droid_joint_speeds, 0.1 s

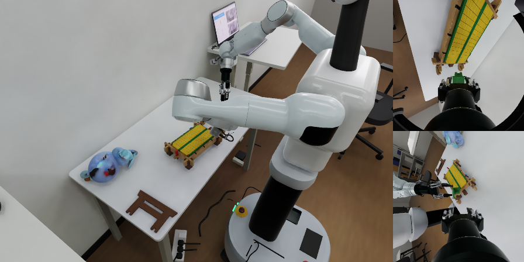R joints 44 61 -130 61 100 -29 -72, 477 -206 174, -32 57 -75, 58 -51 -64, 57. L joints -31 -67 104 -110 112 -11 33, 477 -81 145, 56 -56 -61, 82 27 50, 50. Camera -2 800 962, 41 -62 -67, -84 -55 0

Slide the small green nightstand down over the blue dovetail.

[0.00, 0.01, 0.00, -0.01, -0.01, -0.01, 0.00, 0.31, 0.04, -0.01, -0.32, 0.09, -0.73, -0.27, 0.06, 0.90]
